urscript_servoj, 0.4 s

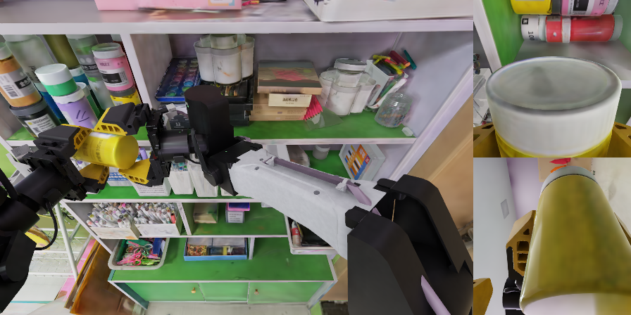R joints 39 121 100 20 -57 89, 358 226 365, -10 99 -1, 0 -1 -100, 94. L joints 21 67 39 26 35 -91, 381 284 350, 97 -24 -3, 4 2 100, 65. Camera 72 8 617, 73 0 -69, 0 -100 -1
servoj([0.6776, 2.1181, 1.7395, 0.3496, -0.9960, 1.5494]) # right
rq_move(0) # right
servoj([0.3697, 1.1689, 0.6798, 0.4516, 0.6196, -1.5813]) # left
rq_move(79) # left

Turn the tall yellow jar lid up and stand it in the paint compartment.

servoj([0.5399, 1.9937, 1.5453, 0.3831, -1.1178, 1.5331]) # right
servoj([0.4502, 1.1984, 0.7037, 0.4725, 0.6926, -1.5253]) # left
rq_move(113) # left
